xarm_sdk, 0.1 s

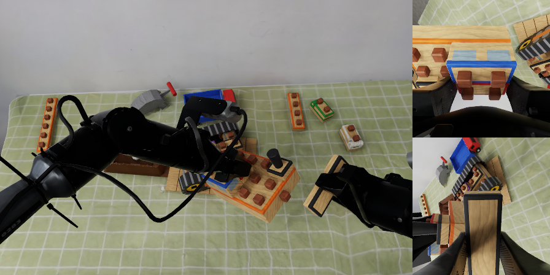R 199 -171 272, 56 47 -68, -27 -67 -69, 31. L 261 -18 238, 15 -68 -72, 56 66 -51, 63. Camera 13 -3 711, 54 5 -84, 1 -100 -5
right.set_servo_cartesian([199.1, -170.8, 272.5, -134.6, -14.4, -36.3])
right.set_gripper_position(263)
left.set_servo_cartesian([260.5, -17.8, 238.4, -144.8, 28.6, 158.3])
left.set_gripper_position(535)

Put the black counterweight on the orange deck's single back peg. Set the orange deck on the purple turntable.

right.set_servo_cartesian([183.3, -155.6, 287.8, -127.4, -10.7, -37.4])
right.set_gripper_position(151)
left.set_servo_cartesian([264.7, -20.8, 252.8, -143.6, 30.7, 159.4])
left.set_gripper_position(425)
